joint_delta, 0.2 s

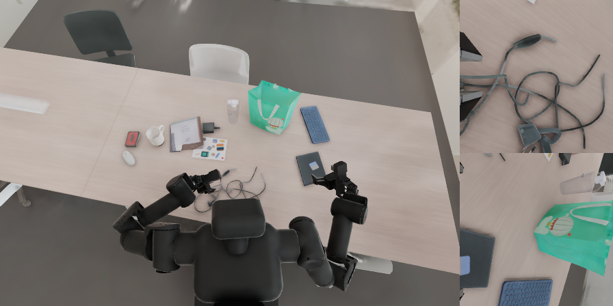R joints 22 -23 -41 -132 -5 54 58, 361 -432 219, 75 31 -59, 38 -92 0, 107. L joints -19 49 -45 -136 4 72 -41, 332 115 103, 19 -41 -89, -96 -29 -7, 34. Camera -45 13 1342, 42 0 -91, -3 -100 -1

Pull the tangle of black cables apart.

L515496492533494464511501
